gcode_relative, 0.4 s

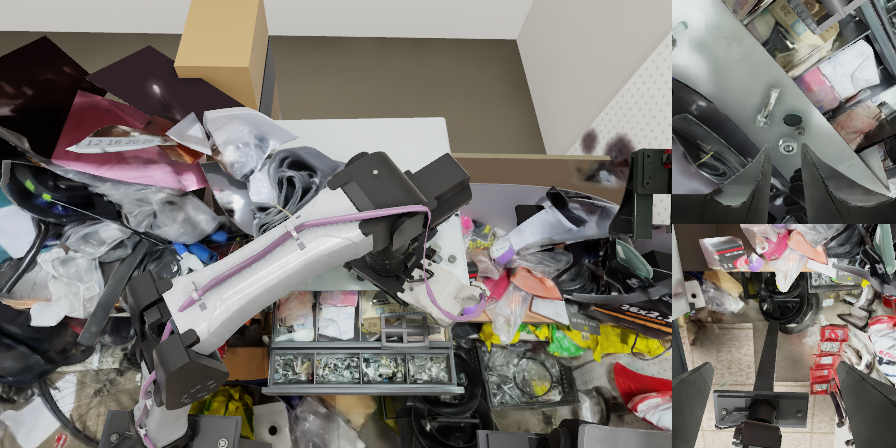R 273 -347 1467, 49 2 -87, 4 -100 -1, 87. L 239 -2 1354, 0 -17 -98, -81 58 -10, 20. Camera -8 46 1953, 47 2 -88, 5 -100 1

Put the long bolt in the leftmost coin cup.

T2 G91 G1 X9.6 Y-8.1 Z-16.5 A5.4 B-1.8 C-10.2 S14.5
